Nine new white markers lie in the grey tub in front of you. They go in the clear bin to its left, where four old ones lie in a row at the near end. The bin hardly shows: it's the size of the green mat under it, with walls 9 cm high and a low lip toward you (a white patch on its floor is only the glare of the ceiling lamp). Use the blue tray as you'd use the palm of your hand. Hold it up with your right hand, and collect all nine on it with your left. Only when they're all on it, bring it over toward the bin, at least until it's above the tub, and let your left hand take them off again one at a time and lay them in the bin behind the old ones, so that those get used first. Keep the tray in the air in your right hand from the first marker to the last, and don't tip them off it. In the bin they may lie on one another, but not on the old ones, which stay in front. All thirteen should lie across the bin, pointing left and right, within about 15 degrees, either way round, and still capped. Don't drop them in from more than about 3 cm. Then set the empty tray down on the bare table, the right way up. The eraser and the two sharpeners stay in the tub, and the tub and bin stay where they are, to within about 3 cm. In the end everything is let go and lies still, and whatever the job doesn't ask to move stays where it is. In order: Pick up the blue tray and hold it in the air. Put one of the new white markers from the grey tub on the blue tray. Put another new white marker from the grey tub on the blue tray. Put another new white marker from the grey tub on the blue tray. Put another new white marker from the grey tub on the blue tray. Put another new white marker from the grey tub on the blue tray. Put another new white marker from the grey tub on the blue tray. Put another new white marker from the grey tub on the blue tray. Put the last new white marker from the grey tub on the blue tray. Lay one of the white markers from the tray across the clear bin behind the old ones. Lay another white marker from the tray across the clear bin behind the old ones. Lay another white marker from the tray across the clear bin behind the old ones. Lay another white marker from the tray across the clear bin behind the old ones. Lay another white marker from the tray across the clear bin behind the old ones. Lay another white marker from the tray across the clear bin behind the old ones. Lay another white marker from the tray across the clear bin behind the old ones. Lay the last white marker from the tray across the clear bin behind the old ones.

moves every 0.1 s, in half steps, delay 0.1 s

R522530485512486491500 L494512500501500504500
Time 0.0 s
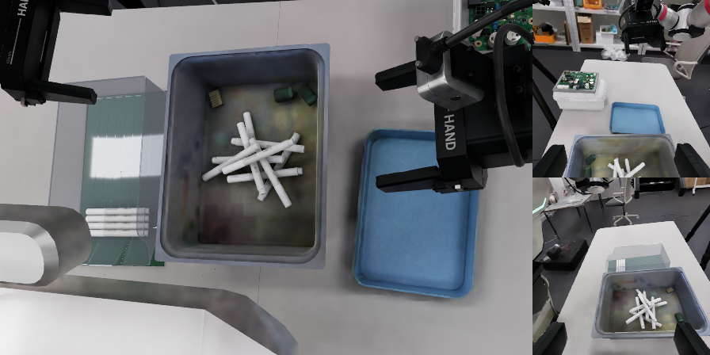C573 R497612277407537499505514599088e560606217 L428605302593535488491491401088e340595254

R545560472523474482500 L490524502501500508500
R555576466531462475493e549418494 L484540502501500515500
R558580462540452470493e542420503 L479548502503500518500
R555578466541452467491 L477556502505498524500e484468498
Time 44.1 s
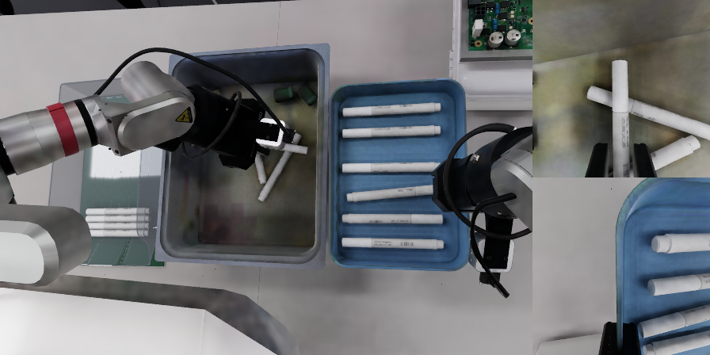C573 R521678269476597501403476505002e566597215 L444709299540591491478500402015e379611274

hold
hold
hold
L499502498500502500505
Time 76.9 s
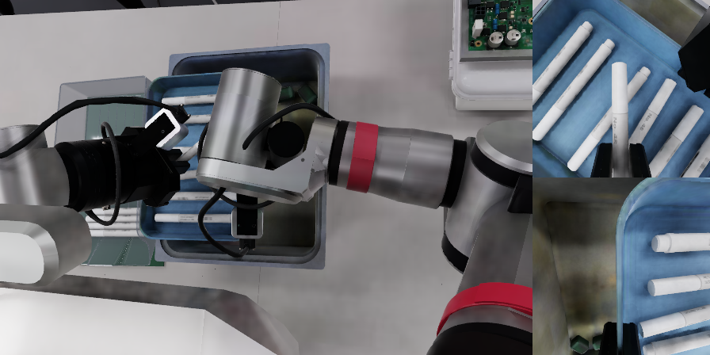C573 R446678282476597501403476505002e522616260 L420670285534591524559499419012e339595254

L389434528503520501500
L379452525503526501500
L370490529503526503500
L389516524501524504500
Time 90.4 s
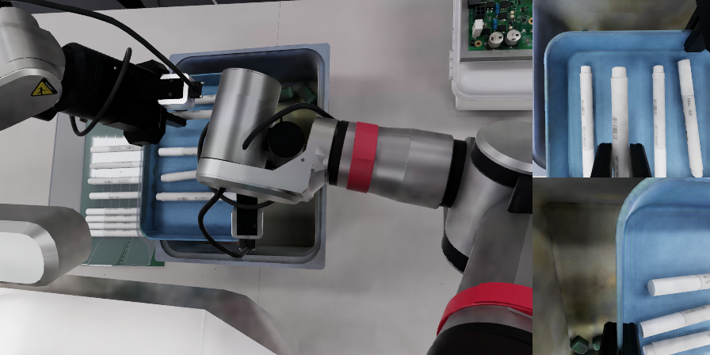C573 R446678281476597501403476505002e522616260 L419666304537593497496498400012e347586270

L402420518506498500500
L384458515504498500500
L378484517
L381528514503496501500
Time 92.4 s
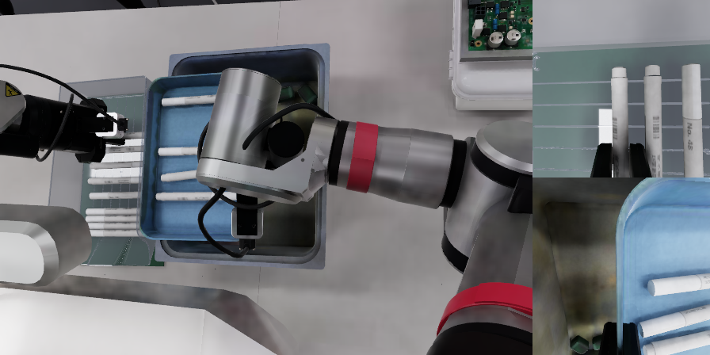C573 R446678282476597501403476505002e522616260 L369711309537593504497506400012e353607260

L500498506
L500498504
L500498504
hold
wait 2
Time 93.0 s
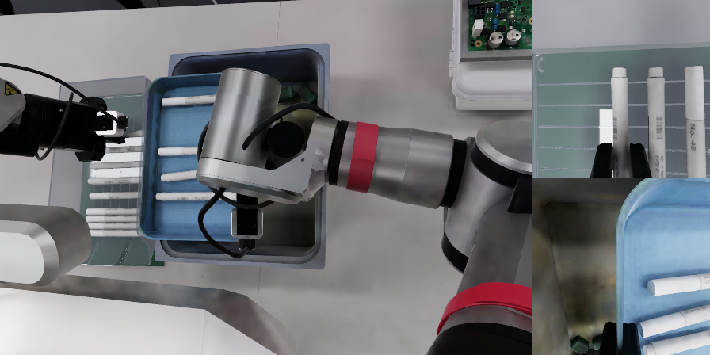C573 R446678282476597501403476505002e522616260 L369710310537593505498506400012e353607260

hold
L500500500502500499514
L500498500502500499509
L501468497
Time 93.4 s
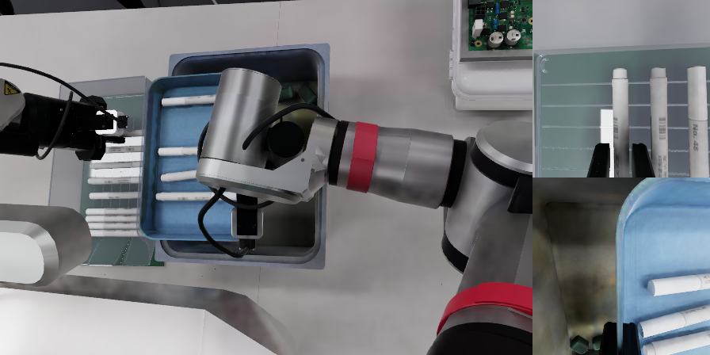C573 R446678282476597501403476505002e522616260 L369710310538592506498507400019e352606260

L501438497
L520408497498502501500
L544392496
L569392501497506497500
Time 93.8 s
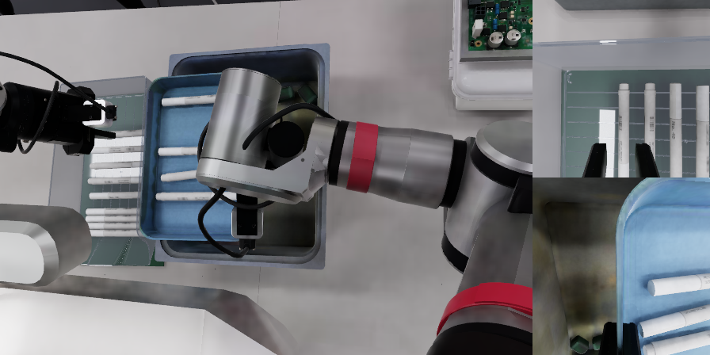C573 R446678282476597501403476505002e522616260 L371698310538592505500506400022e344598258

L585400504496506495500
L600410504496504495500
L607420504494504496500
L615432503496504495504
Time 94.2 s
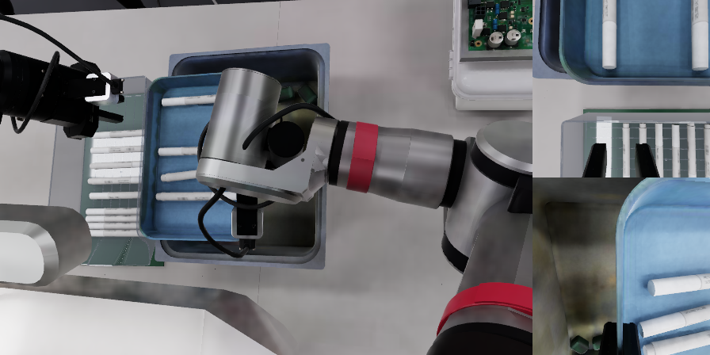C573 R446678282476597501403476505002e522616260 L391675311541591501499502400022e340585262

L622440504499504496500
L606464502
L587482503
L544496498
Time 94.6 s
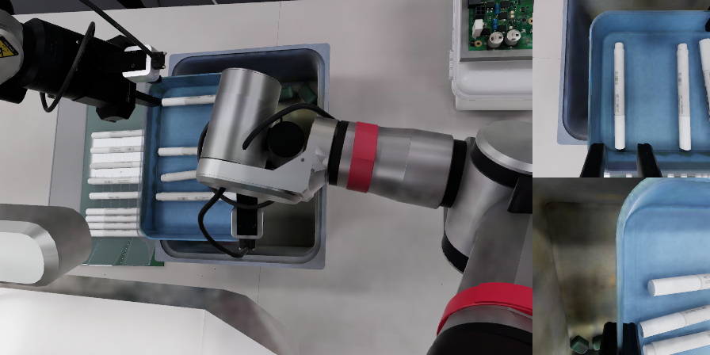C573 R446678282476597501403476505002e522616260 L413665313542591499498500400025e345585269

L516498496
L500502496
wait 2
L514526497
L532548499
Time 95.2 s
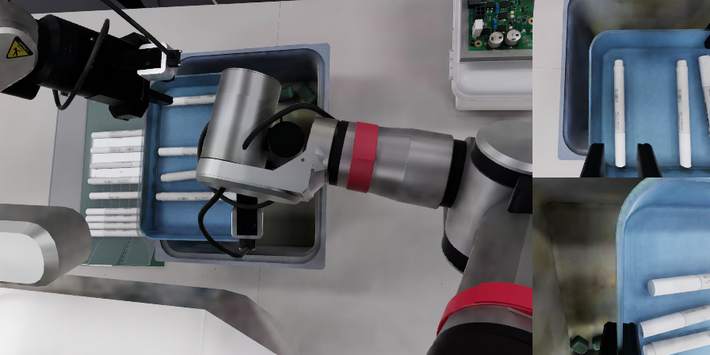C573 R446678282476597501403476505002e522616260 L418665313542591499497500400025e348587271

L529558497
L518560497
L507550495
L502538495
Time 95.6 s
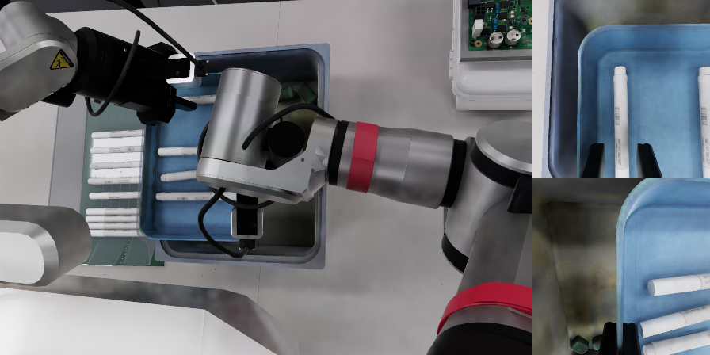C573 R446678282476597501403476505002e522616260 L422676313542591499497500400025e353594272

L500520500498500501484
L501508497498500501484
L501502497500500500491
hold
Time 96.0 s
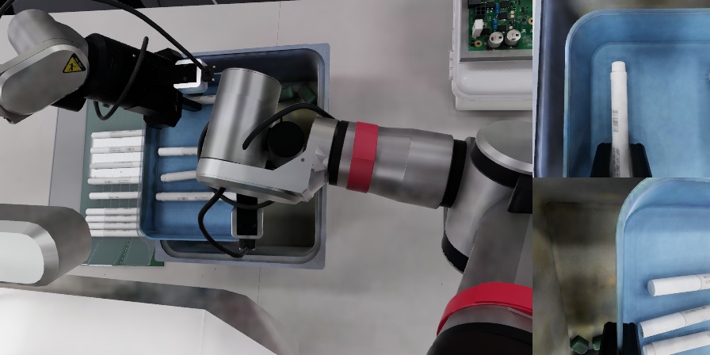C573 R446678282476597501403476505002e522616260 L422680313542591498497500400013e354596272

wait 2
L497466497500500500504
L494432496
L470406490
L448396477
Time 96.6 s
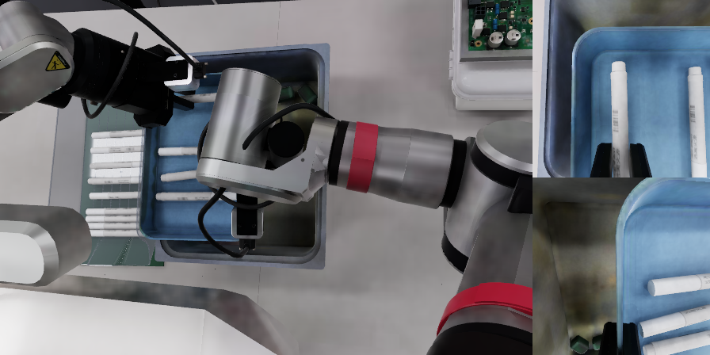C573 R446678282476597501403476505002e522616260 L421671311542591498497499400013e350590271

L417414463
L402434452
L391464446
L387484445
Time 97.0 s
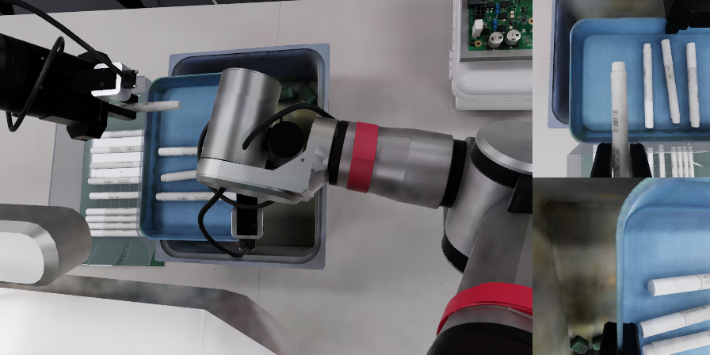C573 R446678282476597501403476505002e522616260 L404654303542591498496500400013e337573261

L386516443
L389540444
L403570448
L414590454
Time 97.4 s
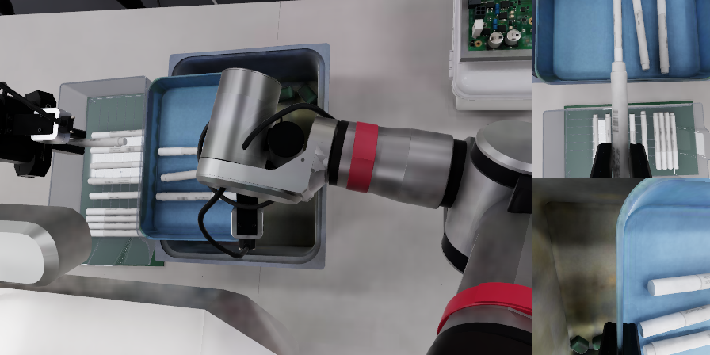C573 R446678282476597501403476505002e522616260 L382659292543590499495501400013e330562250

L436606462
L450616470
L468620478
L477622485497496499500
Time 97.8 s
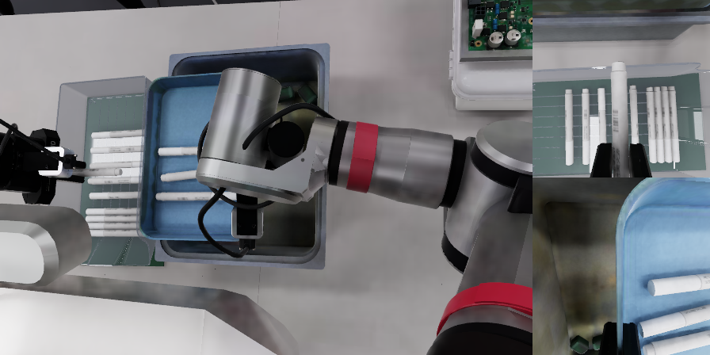C573 R446678282476597501403476505002e522616260 L370678285542591499496501400013e329571247

L487608490
L495594491
L499568498
L503548501
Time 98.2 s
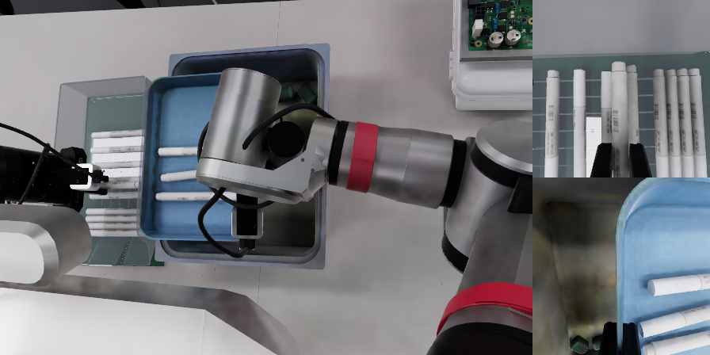C573 R446678282476597501403476505002e522616260 L366703283542591498497499400012e335593246

L501524504
L501506504
L500498506
L500498504
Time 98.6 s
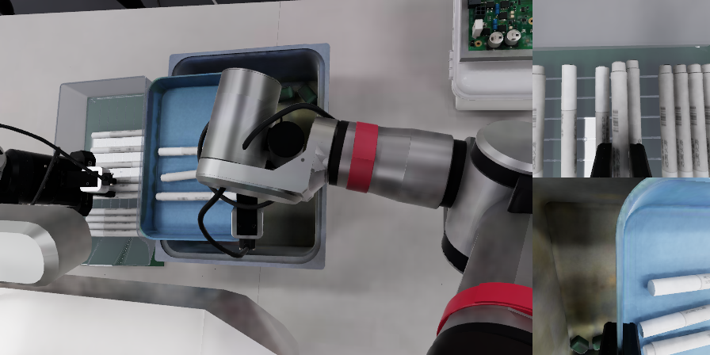C573 R446678282476597501403476505002e522616260 L366708283542591498497499400012e338598246

L500498504
L501498504
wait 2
L501498502502500499514
L500498500502500499508
L501470497
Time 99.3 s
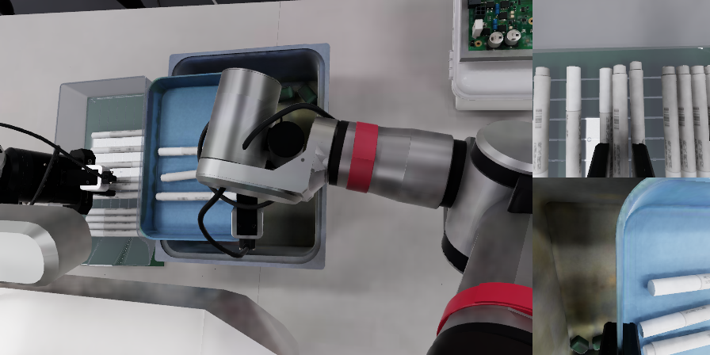C573 R446678282476597501403476505002e522616260 L366707283542591499497500400016e338598246

L503442497
L527416492
L552400484
L574402476499504498500
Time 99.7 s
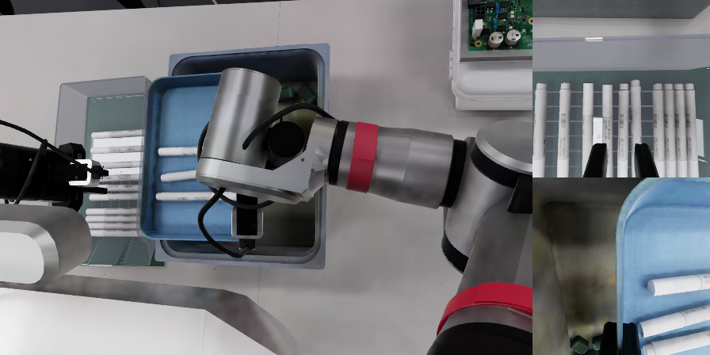C573 R446678282476597501403476505002e522616260 L371693283543590499499500400021e332586246

L588410477500504496500
L599418474502504493504
L601424474500504494500
L608432473500504496500
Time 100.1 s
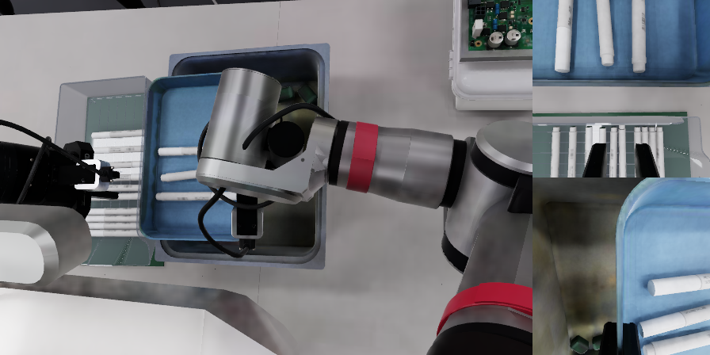C573 R446678282476597501403476505002e522616260 L387677279545589499498500400022e330572248

L610440475
L596460476
L582478484
L546490491
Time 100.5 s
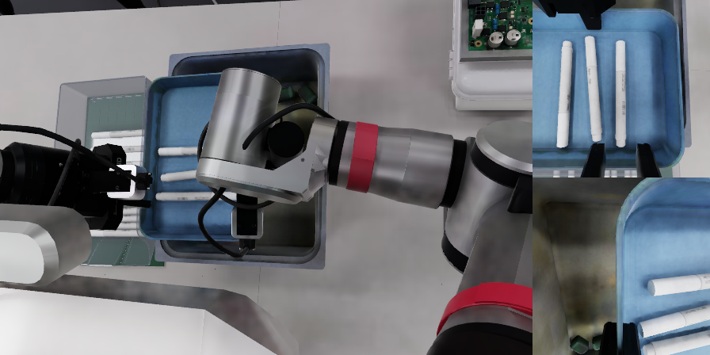C573 R446678282476597501403476505002e522616260 L410665273546589498498499400024e331574252

L516494498
hold
hold
L516524502
L531546503
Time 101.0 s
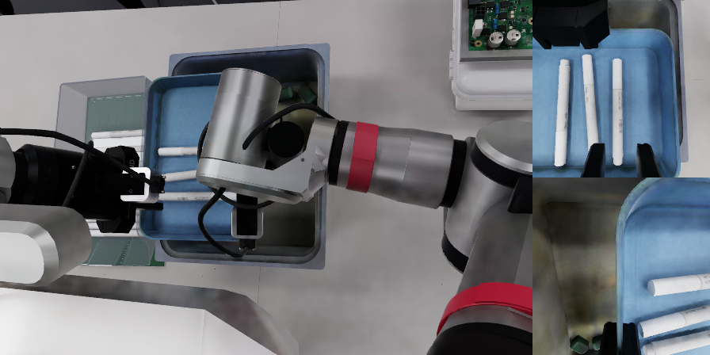C573 R446678282476597501403476505002e522616260 L414665273546589499497500400024e333579253

L529558497
L518560497
L507548495
L502538493
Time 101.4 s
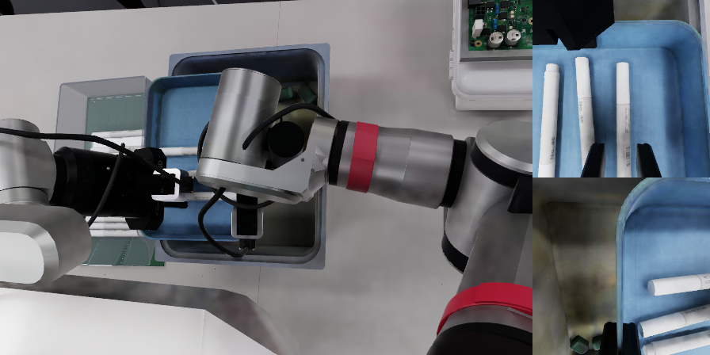C573 R446678282476597501403476505002e522616260 L419676274546589499497500400024e337590253

L500520496499502498484
L502506495499502498484
L500502496498500501492
L500502496
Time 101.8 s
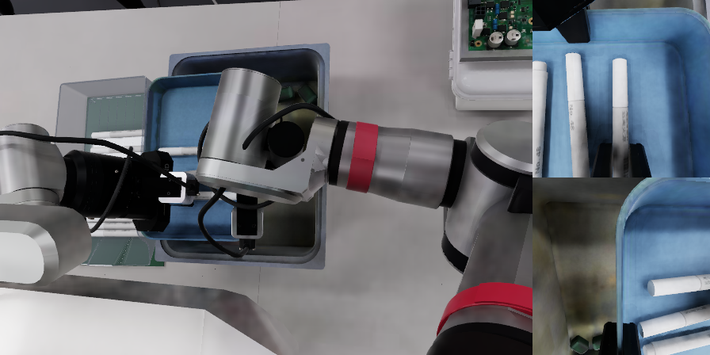C573 R446678282476597501403476505002e522616260 L419679273547588498496500400012e338592253

L499502496
L499502496
L499502496500500500505
hold
hold
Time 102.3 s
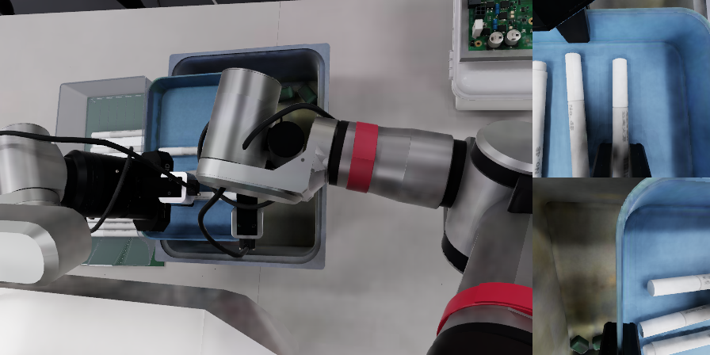C573 R446678282476597501403476505002e522616260 L419679273547588498496500400012e338592253

L497466499
L494430500
L469402519
L441394529
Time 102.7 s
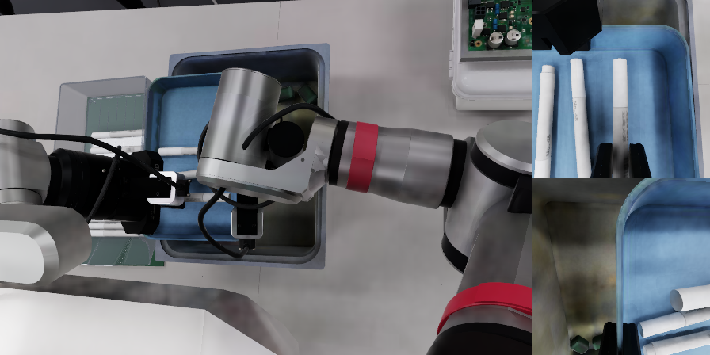C573 R446678282476597501403476505002e522616260 L417670272547588497496498400012e335585253

L410418543
L390444549
L378486551
L378516549
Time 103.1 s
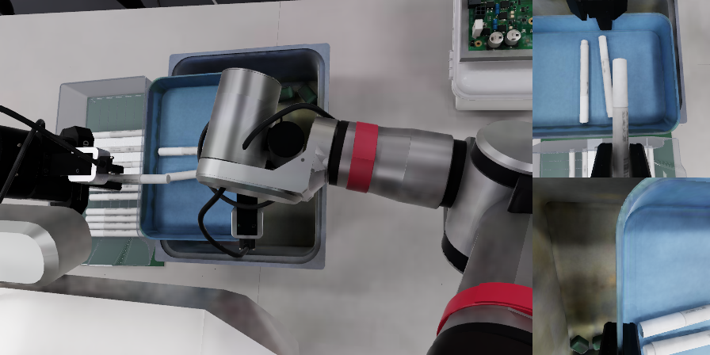C573 R446678282476597501403476505002e522616260 L398656279548588497494499400012e330562250

L390550542501494502500
L402574540
L425598529
L441612525
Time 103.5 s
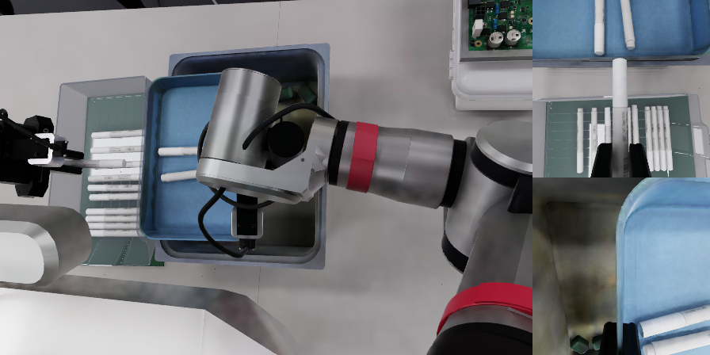C573 R446678282476597501403476505002e522616260 L376668287546589498496500400012e330565248

L462620517
L475622512
L488608509
L497592510
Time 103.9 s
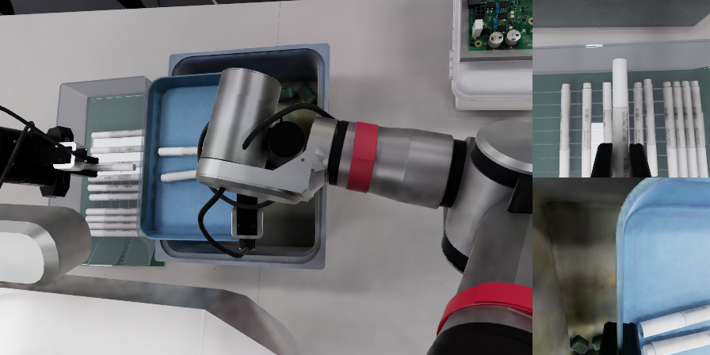C573 R446678282476597501403476505002e522616260 L367693290547588498497499400012e334588249

L502568510
L503548507
L502522510
L504504509
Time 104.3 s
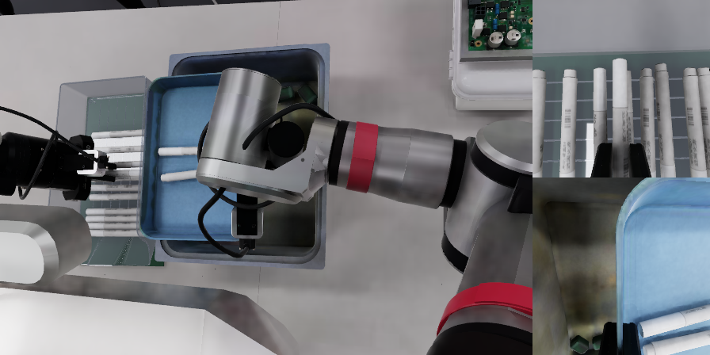C573 R446678282476597501403476505002e522616260 L367707290547588498497499400012e341600250

L502496510
L501496508
L501498508
L500498506
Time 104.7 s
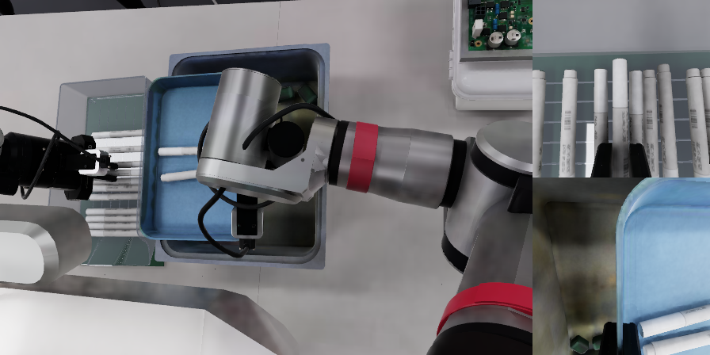C573 R446678282476597501403476505002e522616260 L367707290547588498497499400012e342601250

L500498504
hold
hold
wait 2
L500500500500498500514
